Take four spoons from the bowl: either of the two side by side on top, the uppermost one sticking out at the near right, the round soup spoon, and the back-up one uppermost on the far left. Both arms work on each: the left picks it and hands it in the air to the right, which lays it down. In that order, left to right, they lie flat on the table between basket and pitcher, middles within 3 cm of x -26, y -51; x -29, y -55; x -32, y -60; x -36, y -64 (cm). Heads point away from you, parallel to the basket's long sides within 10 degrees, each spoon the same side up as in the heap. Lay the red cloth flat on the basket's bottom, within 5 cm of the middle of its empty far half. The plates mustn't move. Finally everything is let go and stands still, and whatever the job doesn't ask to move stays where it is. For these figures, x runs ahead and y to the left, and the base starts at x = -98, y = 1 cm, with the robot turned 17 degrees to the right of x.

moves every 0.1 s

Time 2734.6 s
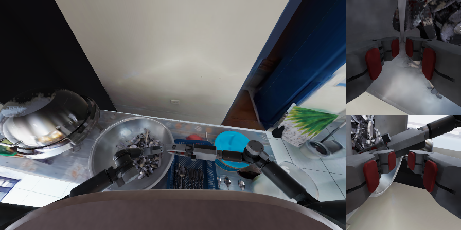C550 R492666322404519520479403491029e610622249 L475715341532585542406534504020e407624248 E500550

hold
hold
hold
hold
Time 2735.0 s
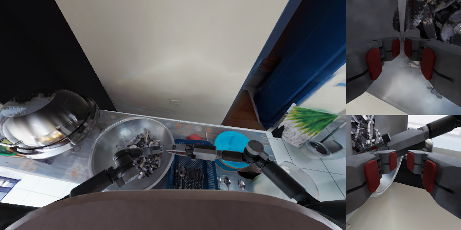C550 R492666322404519520479403491028e610622249 L475715341532585542406534504022e407624248 E500550

hold
R501500500500500500505
hold
hold
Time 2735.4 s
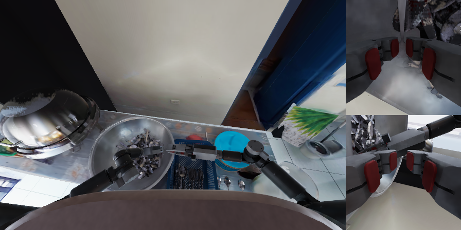C550 R492666321404519520479403491026e610622249 L475715341532585542406534504023e407624248 E500550

R500501500500500500506
hold
hold
R500500500500500500506
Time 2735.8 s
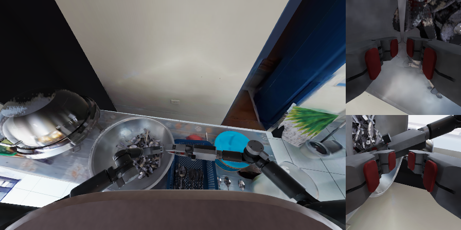C550 R492666321404519520479403491033e610622249 L475715341532585542406534504025e407624248 E500550

hold
hold
hold
hold
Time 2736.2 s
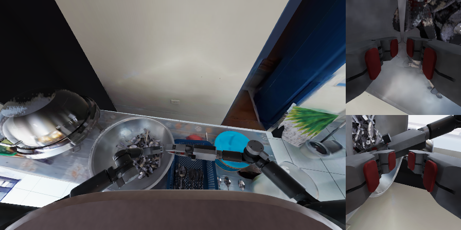C550 R492666321404519520479403491033e610622249 L475715341532585542406534504025e407624248 E500550

hold
hold
R500500500500500500506
hold
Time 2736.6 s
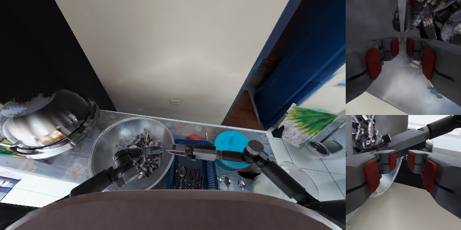C550 R492666321404519520479403491027e610622249 L475715341532585542406534504021e407624248 E500550

hold
R500500500500500500507
hold
hold
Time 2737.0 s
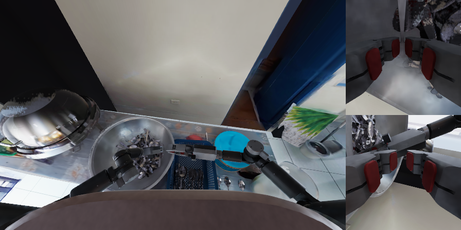C550 R492666321404519520479403491025e610622249 L475715341532585542406534504020e407624248 E500550

R500500500500500500506
hold
hold
R500500500500500500507
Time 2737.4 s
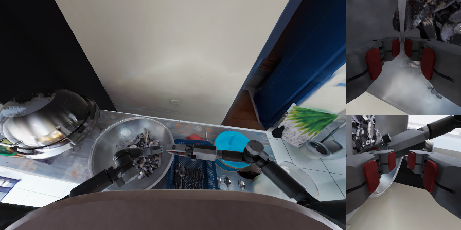C550 R492666321404519520479403491032e610622250 L475715341532585542406534504022e407624248 E500550

hold
hold
R500500500500500500505
hold
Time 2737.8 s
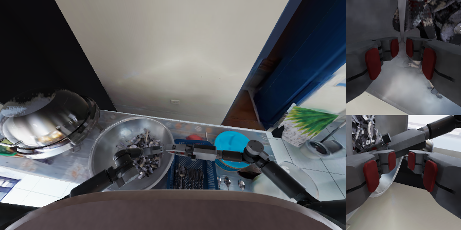C550 R492666321404519520479403491029e610622250 L475715341532585542406534504024e407624248 E500550

hold
hold
hold
hold
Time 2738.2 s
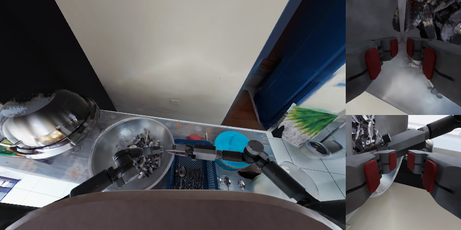C550 R492666321404519520479403491027e610622249 L475715341532585542406534504024e407624248 E500550

hold
R500500500500501500505
hold
hold
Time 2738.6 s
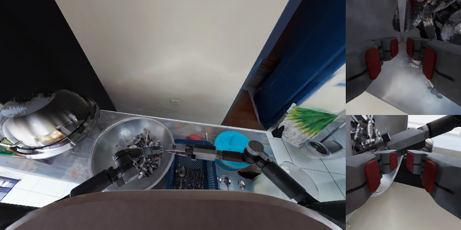C550 R492666322404519520479403491028e610622249 L475715341532585542406534504022e407624248 E500550

R501500500500500500505
hold
hold
hold
